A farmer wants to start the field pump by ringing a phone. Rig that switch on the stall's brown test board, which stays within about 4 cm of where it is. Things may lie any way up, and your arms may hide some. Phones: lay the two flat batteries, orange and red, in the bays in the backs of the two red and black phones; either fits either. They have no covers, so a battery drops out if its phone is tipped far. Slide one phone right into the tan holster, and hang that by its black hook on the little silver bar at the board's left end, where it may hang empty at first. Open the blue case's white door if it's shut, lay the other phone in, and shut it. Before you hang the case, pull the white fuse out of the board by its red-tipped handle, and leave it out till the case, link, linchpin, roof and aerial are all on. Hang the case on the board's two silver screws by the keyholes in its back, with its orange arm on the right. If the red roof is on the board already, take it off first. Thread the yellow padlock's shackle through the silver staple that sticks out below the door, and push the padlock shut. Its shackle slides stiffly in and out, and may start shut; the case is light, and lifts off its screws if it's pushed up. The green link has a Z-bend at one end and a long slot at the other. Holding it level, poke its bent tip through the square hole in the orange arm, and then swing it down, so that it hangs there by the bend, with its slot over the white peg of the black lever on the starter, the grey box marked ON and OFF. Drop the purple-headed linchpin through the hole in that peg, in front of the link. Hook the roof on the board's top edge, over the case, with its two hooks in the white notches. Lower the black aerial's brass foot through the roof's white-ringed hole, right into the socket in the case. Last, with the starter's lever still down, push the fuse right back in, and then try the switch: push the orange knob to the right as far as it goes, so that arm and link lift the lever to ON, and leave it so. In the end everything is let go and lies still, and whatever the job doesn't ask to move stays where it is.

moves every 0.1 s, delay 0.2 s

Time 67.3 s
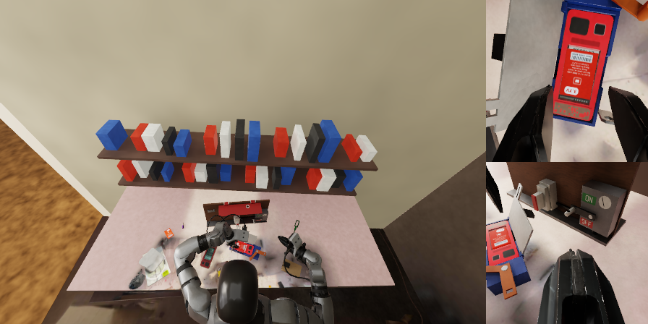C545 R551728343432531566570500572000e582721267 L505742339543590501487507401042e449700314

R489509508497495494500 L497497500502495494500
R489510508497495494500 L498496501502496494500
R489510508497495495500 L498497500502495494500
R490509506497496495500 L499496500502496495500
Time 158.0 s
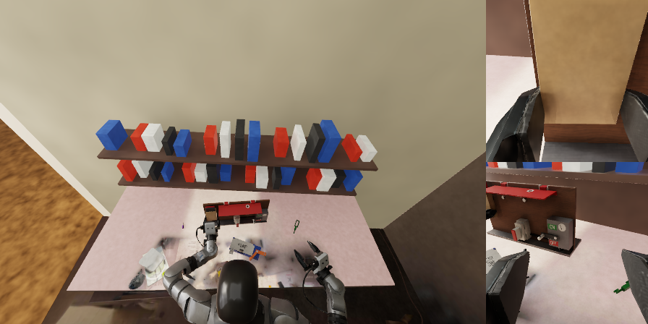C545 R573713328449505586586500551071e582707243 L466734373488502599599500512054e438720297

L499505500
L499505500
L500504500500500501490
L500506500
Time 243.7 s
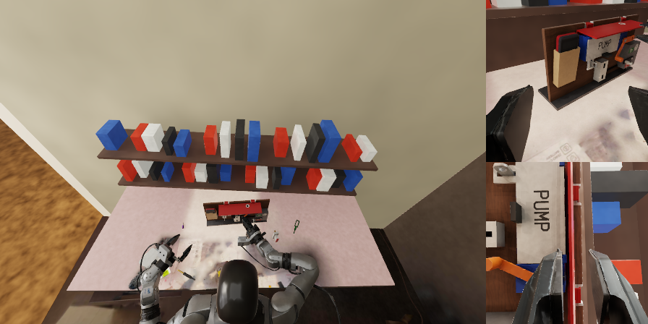C545 R508716361444499583504400501022e573704304 L444713332555504583584499445073e434723251

R515501503492512519500
R518501503492512518500
R520502503493513518500
R522502504493513518500
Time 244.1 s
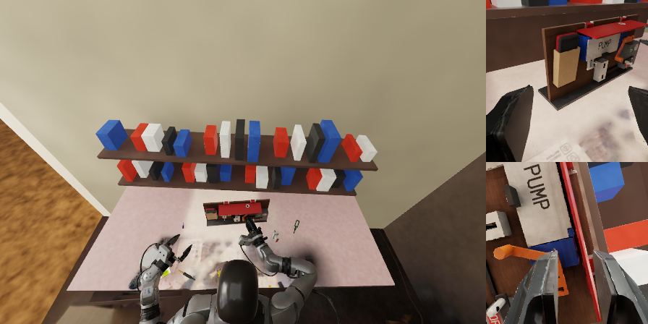C545 R514718361458496590526404508026e573712301 L444713332555504583584499445073e434723251

R523503504493513518500
R525503504493514517500
R525504504493514517500
R525505504493514517500
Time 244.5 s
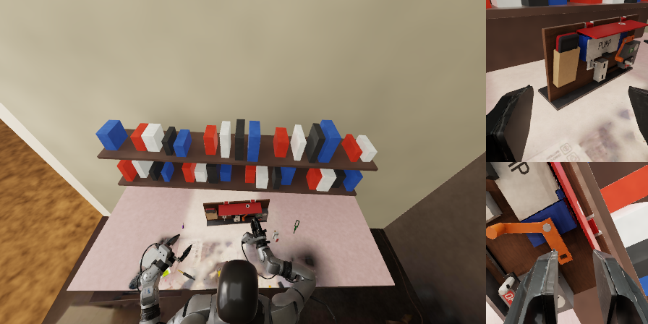C545 R522720362475496597547412508026e572718297 L444713332555504583584499445073e434723251

R525506504493514517500
R525507505492513517500
R525508506492513517500
R524509507491513518500
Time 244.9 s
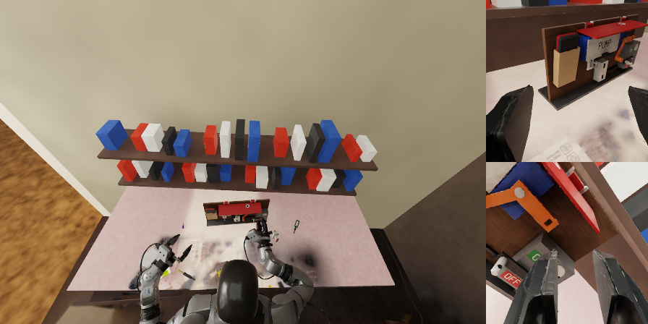C545 R533722363495501600567426503026e570724293 L444713332555504583584499445073e434723251

R523510508491512518500
R522511508491511518500
R523514508491511518500
R523515508490510519500
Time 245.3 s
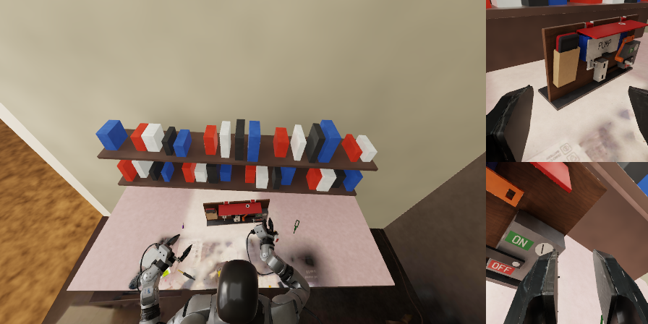C545 R541725365509508599580440498026e568728291 L444713332555504583584499445073e434723251

R525517507490510519500
R525519506490510519500e490509496
R527521504491510519500e491509495
R529522503491511519500
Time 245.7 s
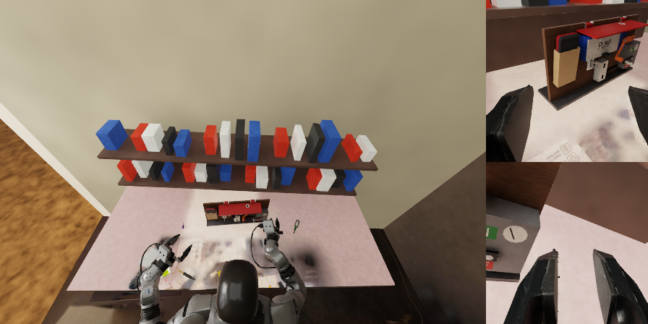C545 R551729368521521596590458490026e565731290 L444713332555504583584499445073e434723251

R531522500492511518500
R529523497493510518500
R518516497496506513500
R517514496497506512500
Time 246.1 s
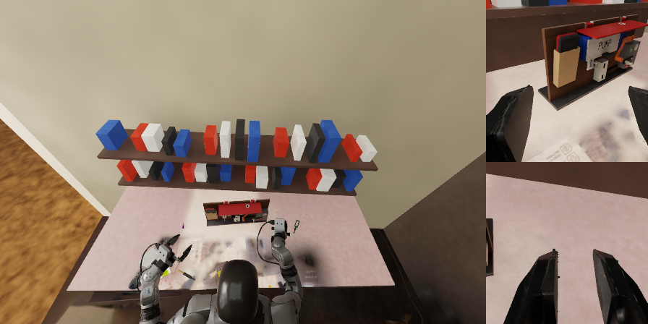C545 R564736368531535589594476477026e563733289 L444713332555504583584499445073e434723251

R517514495497506512500
R518516495497506512500
R507510498499503509500
R504508498499502508500
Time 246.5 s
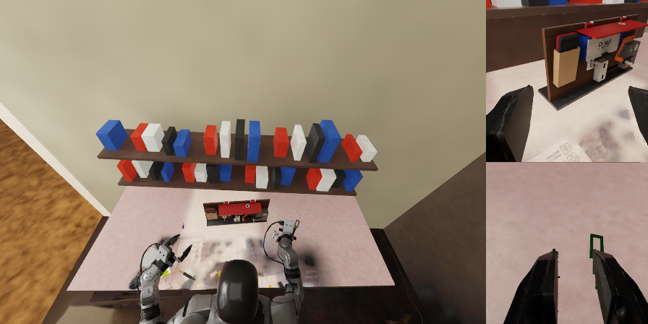C545 R574742365536543583593487466026e563734287 L444713332555504583584499445073e434723251

R503508498499501507500
R504509498499501507500
R502507499499501506500
R500504500500500505500
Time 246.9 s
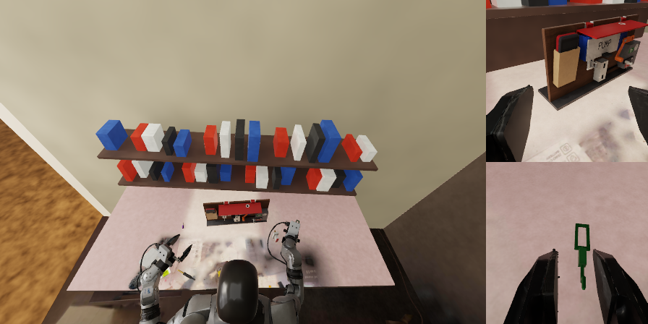C545 R579745364538547580591493460026e564734286 L444713332555504583584499445073e434723251

R498504500500500505500
R496503501500499504500
R496503501500499504500
R495504501500498504500
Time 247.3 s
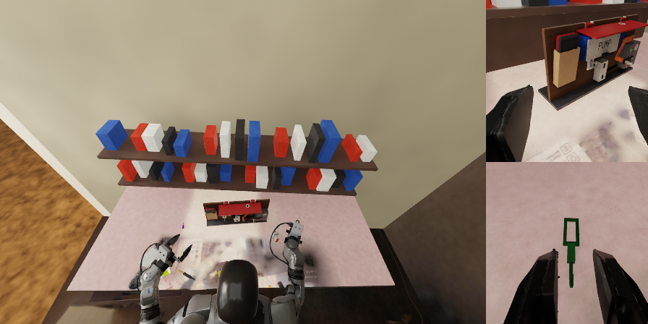C545 R583747363540549577590497456026e564734285 L444713332555504583584499445073e434723251

R496503501500499504500
R495502501500498503500
R494501502500498502500
R492500502501497502500
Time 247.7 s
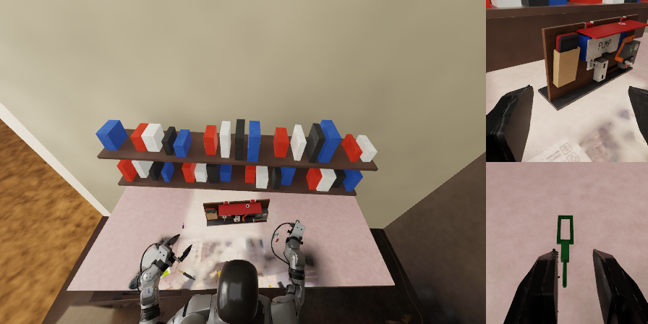C545 R584748362540551576589499454026e564734285 L444713332555504583584499445073e434723251

R492500502501497501500
R491499503501497501500
R491499503501497501500
R492499502501497501500
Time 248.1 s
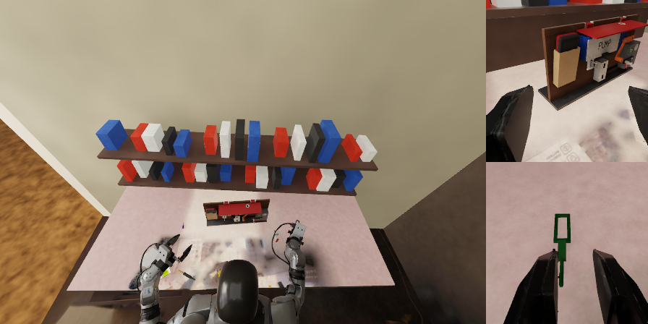C545 R584748362540551576589500454026e564734285 L444713332555504583584499445073e434723251

R494498502
R497499501
hold
hold
